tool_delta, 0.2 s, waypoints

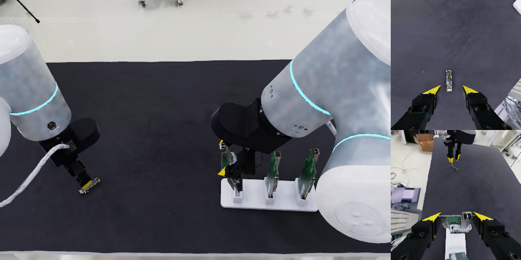R 47 524 396, -45 88 18, 8 -16 98, 63. L -293 633 428, 6 100 1, 68 -4 -74, 42. Camera 696, -2 74 67, 100 3 0

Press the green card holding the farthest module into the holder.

R498499502501500500484 L495497502501497499501
